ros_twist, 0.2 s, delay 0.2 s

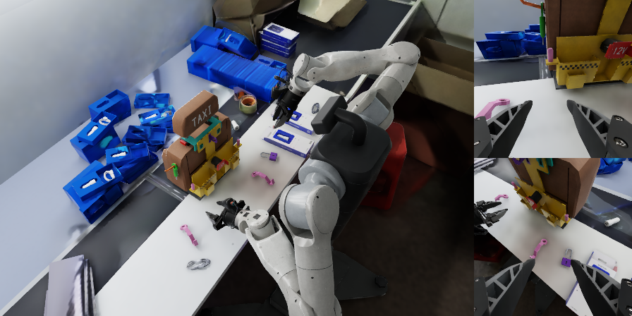R 311 -210 238, 26 38 -89, 56 -81 -18, 58. L 351 161 66, 88 -13 -46, -16 -99 -2, 56. Camera -124 705 1227, 36 -53 -77, -83 -56 0

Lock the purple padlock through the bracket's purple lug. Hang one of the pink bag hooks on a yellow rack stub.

right_twist: {linear: {x: -0.009, y: -0.019, z: -0.076}, angular: {x: -0.30, y: 0.19, z: -0.21}}
right_gripper: {position: 0.058}
left_twist: {linear: {x: -0.003, y: 0.185, z: 0.004}, angular: {x: 0.13, y: 0.64, z: -0.27}}
left_gripper: {position: 0.057}
